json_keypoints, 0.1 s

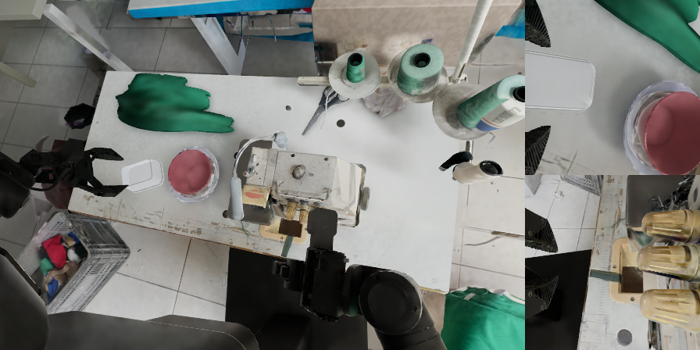R 82 -79 126, 0 43 -90, -12 -90 -42, 29. L 326 437 82, 13 -41 -90, -93 -37 3, 87. Camera 154 -211 858, 20 26 -94, 5 -96 -26
{"right": {"points": [82.6, -130.7, 234.4, 85.1, -57.4, 136.3, 79.4, -101.5, 115.5]}, "left": {"points": [310.3, 486.1, 190.4, 276.8, 417.8, 83.3, 376.1, 457.1, 80.5]}}

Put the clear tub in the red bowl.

{"right": {"points": [82.6, -130.9, 234.6, 85.2, -57.3, 136.6, 79.4, -101.9, 115.5]}, "left": {"points": [312.7, 492.7, 188.4, 273.6, 424.8, 81.0, 381.7, 462.1, 79.0]}}
